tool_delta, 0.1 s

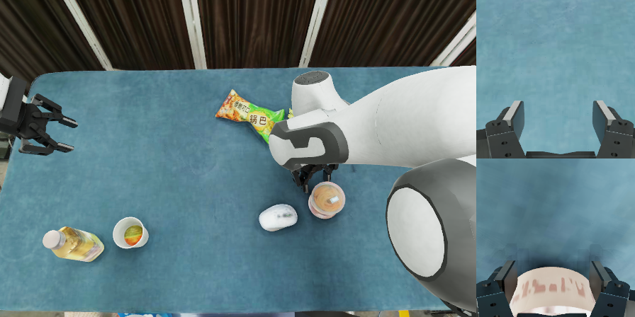R 199 836 255, 18 90 -41, 91 0 41, 56. L -412 674 325, 57 82 2, 3 0 -100, 54. Camera 864, -1 93 36, 100 2 0

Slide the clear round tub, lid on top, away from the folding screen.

R468500512500500500501 L500500500500500500499
